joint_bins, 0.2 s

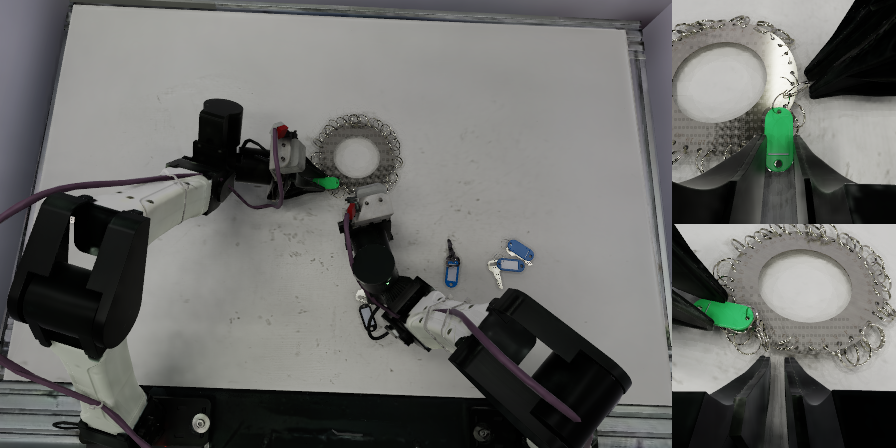R joints 49 121 43 59 32 8, 372 -14 22, 93 25 -26, 26 -96 2, 9. L joints -15 127 69 13 69 40, 405 52 32, 2 -96 -27, -100 -3 2, 21. Camera 158 17 767, 22 0 -97, 4 -100 1

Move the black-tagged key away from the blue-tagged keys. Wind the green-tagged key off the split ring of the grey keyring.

128 128 128 128 128 127 30 128 128 127 129 128 128 0
